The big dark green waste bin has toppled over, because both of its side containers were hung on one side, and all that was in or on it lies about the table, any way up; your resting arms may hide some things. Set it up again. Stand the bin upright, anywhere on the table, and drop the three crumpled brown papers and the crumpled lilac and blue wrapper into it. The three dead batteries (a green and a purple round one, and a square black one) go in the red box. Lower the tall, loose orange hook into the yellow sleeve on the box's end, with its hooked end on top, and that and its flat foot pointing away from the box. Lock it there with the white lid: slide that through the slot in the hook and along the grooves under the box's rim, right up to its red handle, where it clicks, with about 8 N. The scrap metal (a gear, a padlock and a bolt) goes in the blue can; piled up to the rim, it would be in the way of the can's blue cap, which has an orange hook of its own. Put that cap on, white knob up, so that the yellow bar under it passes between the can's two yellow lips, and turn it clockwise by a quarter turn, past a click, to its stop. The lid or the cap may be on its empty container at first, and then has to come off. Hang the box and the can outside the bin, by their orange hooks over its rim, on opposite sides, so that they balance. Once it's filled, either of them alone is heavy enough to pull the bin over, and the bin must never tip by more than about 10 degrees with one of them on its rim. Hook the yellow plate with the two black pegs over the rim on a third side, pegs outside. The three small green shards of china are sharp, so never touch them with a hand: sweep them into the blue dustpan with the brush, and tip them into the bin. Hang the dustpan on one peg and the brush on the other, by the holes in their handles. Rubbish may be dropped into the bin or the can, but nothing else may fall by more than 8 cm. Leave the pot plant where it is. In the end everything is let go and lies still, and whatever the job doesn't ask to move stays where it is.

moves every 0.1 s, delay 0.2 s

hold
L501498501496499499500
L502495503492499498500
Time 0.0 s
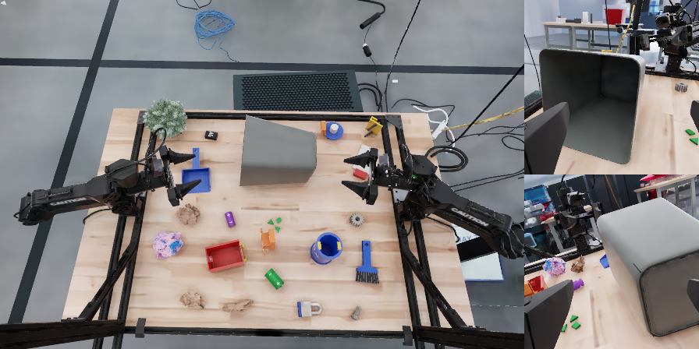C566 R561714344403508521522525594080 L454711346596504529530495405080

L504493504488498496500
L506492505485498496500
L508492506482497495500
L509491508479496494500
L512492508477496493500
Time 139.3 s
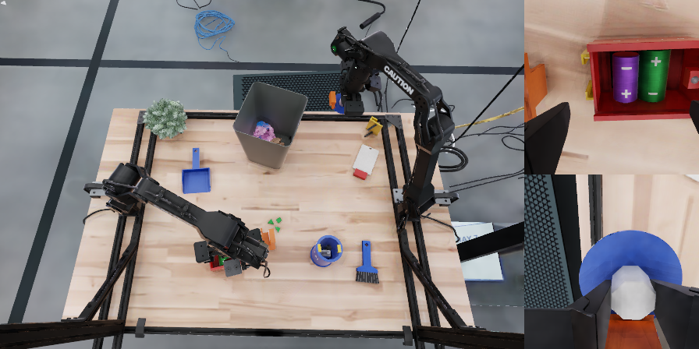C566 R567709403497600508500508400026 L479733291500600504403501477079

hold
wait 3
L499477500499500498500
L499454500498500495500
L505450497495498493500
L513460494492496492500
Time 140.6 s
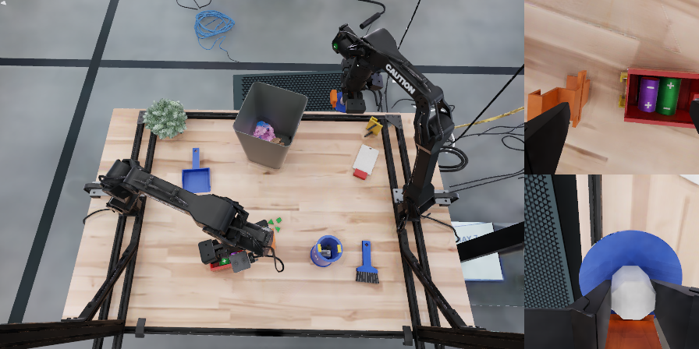C566 R567708403497600508500508400026 L488717287514598487406509467079

L523506493490495496500
L523505494490495496500
L530505493487494495500
L523504495490495496500
L523502495489496495500
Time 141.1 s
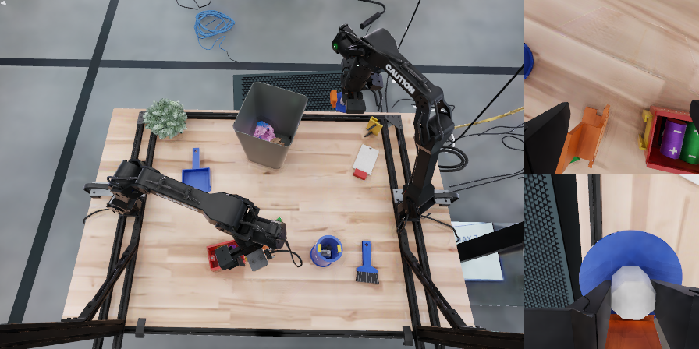C566 R567708403497600508500508400026 L500720283523593472411509456079

L530503495486495494500
L523502498490496496500
L522502499490496496500
L529501499487496494500
L536500502483496491500
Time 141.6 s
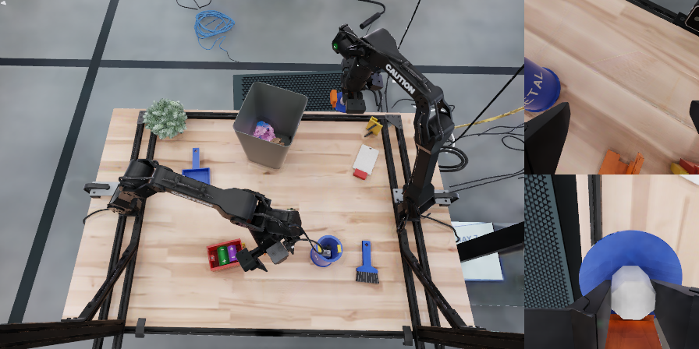C566 R567708403497600508500508400026 L513722280534584457416506446079

L534499503483496492500
L532497506483498492500
L531496509483498491500
L528496512483499491500
L526496514483500490500
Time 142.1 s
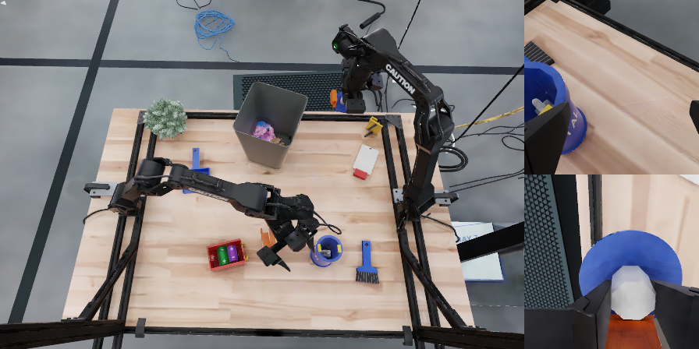C566 R567708403497600508500508400026 L530722282547564439420501440079

L522496518484502490500
L519494520484503489500
L513495522485504489500
L509496525486505489500
L502504528488507488500
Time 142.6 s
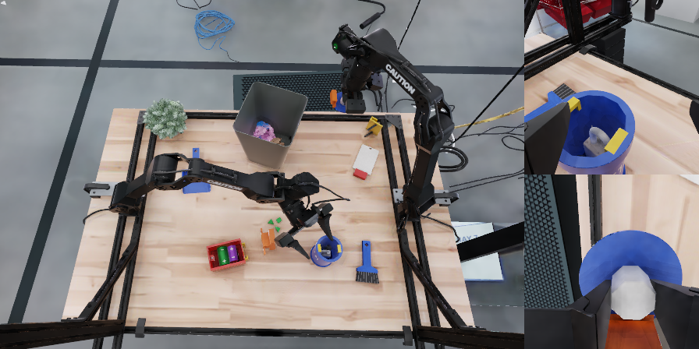C566 R567708403497600508500508400026 L542720289555534424420497440079

L498510530490509488500
L498525519494506493500
L500533507498502498500
L502536499
L501523500
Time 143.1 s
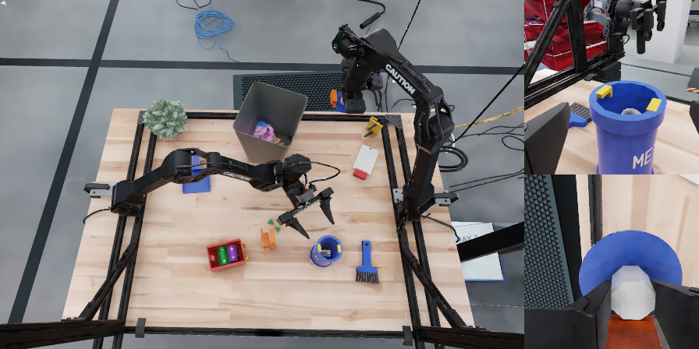C566 R567708403497600508500508400026 L544725301551510415414500449079

L500519500
L500517501
L499518500
L499515499
L499512500
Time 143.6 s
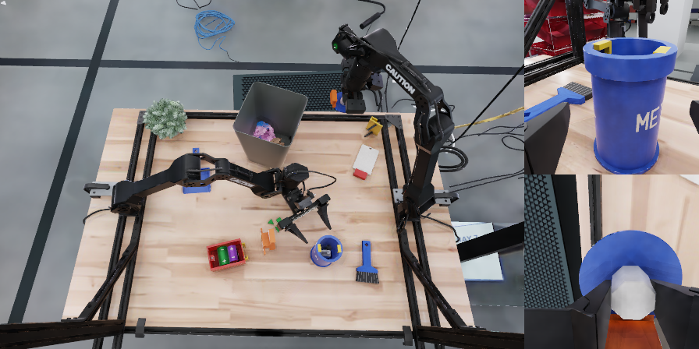C566 R567708403497600508500508400026 L544736301551510415414500448079

L499510500
L499508500
L500507500
L500506500
L499506500
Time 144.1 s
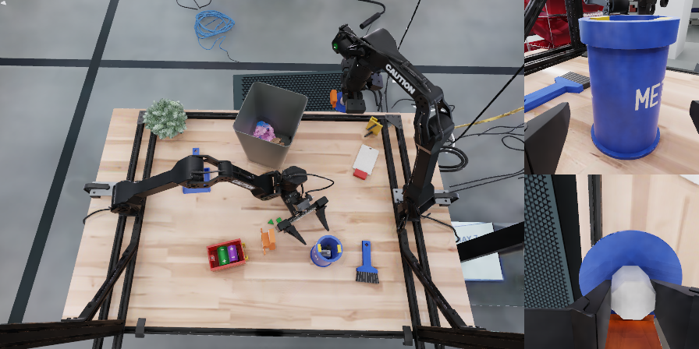C566 R567708403497600508500508400026 L543741301552510415414500448079

L499505500
L500505500
L500503500
hold
hold
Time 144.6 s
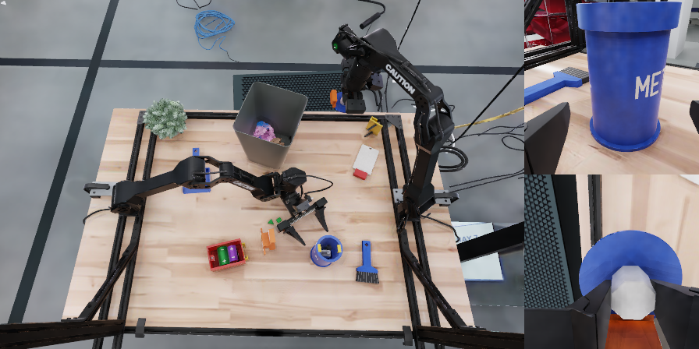C566 R567708403497600508500508400026 L543744301552510415414500448079

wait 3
L504502492
L509503484
L511501481
L509501484
L508501488
L504501493
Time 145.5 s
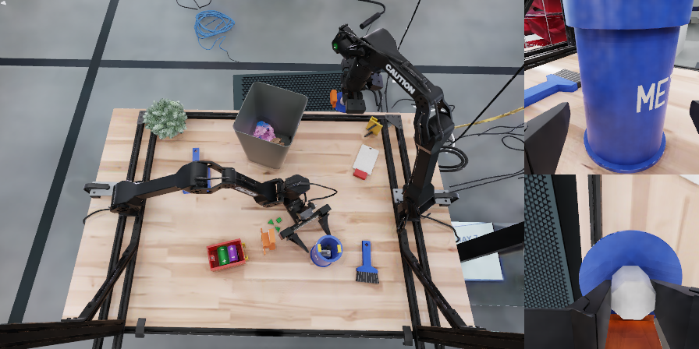C566 R567708403497600508500508400026 L546745295551510415414500449079

L504500495
L504500493
L505500494
L503501495
L503500496
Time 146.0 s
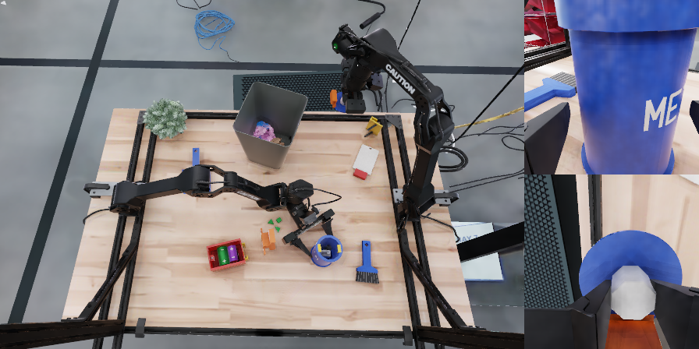C566 R567708403497600508500508400026 L549745291551511415414500449079

L502501496
L502501497499500499500
L502500497
L502500497
L501499498500501500460
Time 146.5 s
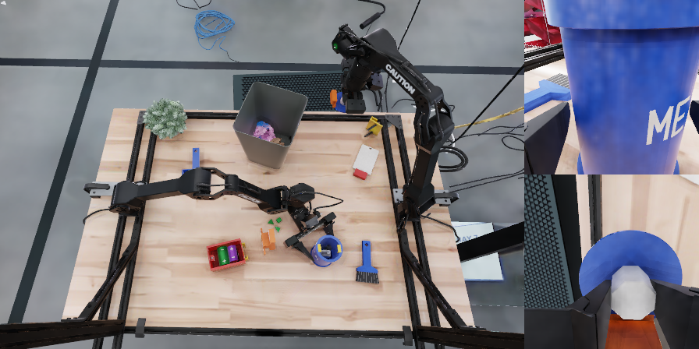C566 R567708403497600508500508400026 L550746289551510415414500448079

L500501499500500500460
L501499500501500500460
L500500500501500500460
L500500500500500500460
hold
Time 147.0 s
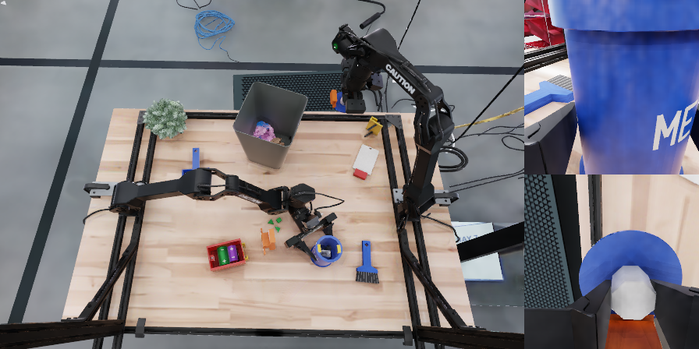C566 R567708403497600508500508400026 L550745289551510415414500449068

hold
hold
hold
R496497498502497500490
R486490489504488501490
R473479478508477503490
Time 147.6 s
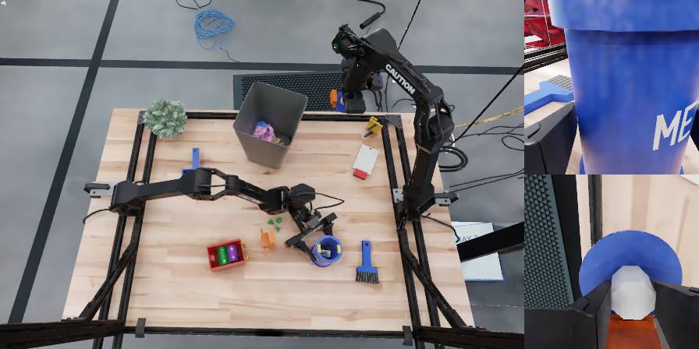C566 R567708403496600508500508400026 L550745289551510415414500448068

R462467467512466506490
R456459456515459507490
R457453445517454508490
R461450436519451508490
R468449431520451509490
